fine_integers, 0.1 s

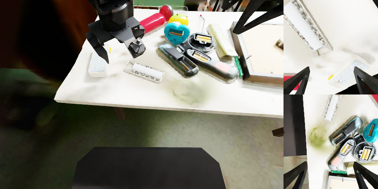R 479 -154 193, 2 27 -96, 100 -7 0, 84. L 507 92 72, 9 2 -100, -58 81 -4, 83. Base. Camera 218 26 326, 51 0 -86, 0 -100 0
47896,-15355,19305,-21547,-20021,-3034,8369,50697,9157,7249,-9381,29044,-125,8273,0,0,0

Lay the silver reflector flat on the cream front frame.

47896,-15363,19286,-21536,-20011,-3029,8460,50383,7623,7111,-11378,28566,-80,8412,-4,1,-2
